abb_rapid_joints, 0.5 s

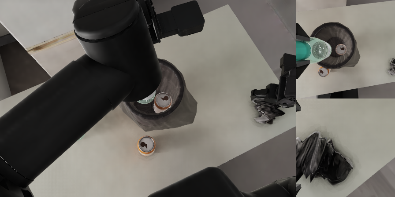R joints 90 -78 -62 -111 -144 35 -52, 235 -468 67, 0 0 -100, -59 -81 0, 106. L joints 29 171 67 -92 81 58 -64, 375 -34 486, -1 -14 -99, -100 9 -1, 32. Camera 157 42 1050, 25 -10 -96, -37 -93 0
T_ROB_R: MoveAbsJ [90.3,-77.7,-62.2,-111.2,-143.9,35.2,-51.7], vmax, fine, tool0;
T_ROB_R: g_MoveTo 106.2;
T_ROB_L: MoveAbsJ [28.8,170.6,67.0,-91.5,81.5,58.4,-64.3], vmax, fine, tool0;
T_ROB_L: g_MoveTo 32.3;

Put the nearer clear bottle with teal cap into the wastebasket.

T_ROB_L: MoveAbsJ [33.6,169.0,69.7,-94.5,81.6,61.0,-59.1], vmax, fine, tool0;
T_ROB_L: g_MoveTo 21.7;
